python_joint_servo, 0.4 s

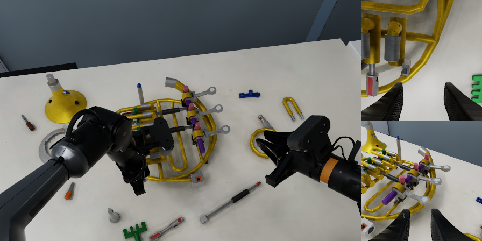R joints -6 59 -16 -77 -37 55, 267 -191 198, 77 49 -42, 54 -84 1, 21. L joints -32 99 -72 -2 59 46, 291 85 100, 1 -11 -99, -99 -15 1, 42. Camera -5 37 736, 54 -9 -83, -17 -99 0
right.servo_j([-0.109, 1.028, -0.271, -1.346, -0.645, 0.968])
right.gripper.move(0.021)
left.servo_j([-0.553, 1.724, -1.252, -0.032, 1.036, 0.803])
left.gripper.move(0.042)

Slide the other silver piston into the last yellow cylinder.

left.servo_j([-0.716, 1.614, -1.096, 0.008, 0.985, 0.509])
left.gripper.move(0.043)
